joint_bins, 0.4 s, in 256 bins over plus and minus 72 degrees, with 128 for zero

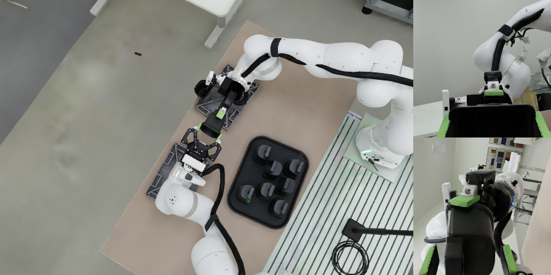R joints 2 30 7 -102 100 91 -51, 617 -44 241, -5 98 18, 13 19 -97, 67. L joints 17 35 -38 -100 -94 104 144, 617 -4 261, -2 -97 26, -99 -1 -14, 76. Camera 465 289 1528, 11 -19 -97, -86 -51 0

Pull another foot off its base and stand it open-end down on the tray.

128 128 128 128 128 129 128 23 128 128 128 128 128 128 128 103
